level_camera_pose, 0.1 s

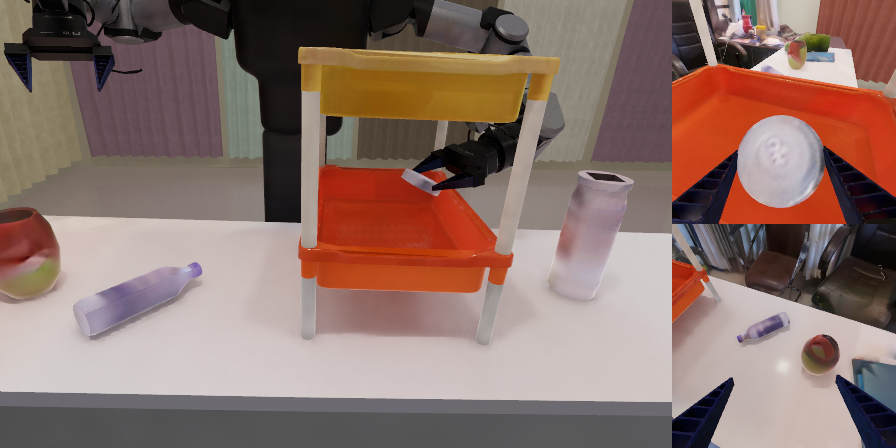R -483 81 769, 34 62 -70, -90 1 -43, 103. L 187 235 787, -91 23 -34, -36 -7 93, 82. Camera 412, 2 40 92, 100 -4 0
R379520442534562430410501457103 L547559447409523466464493593082

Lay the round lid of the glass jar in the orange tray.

L544561447409526468466495594041
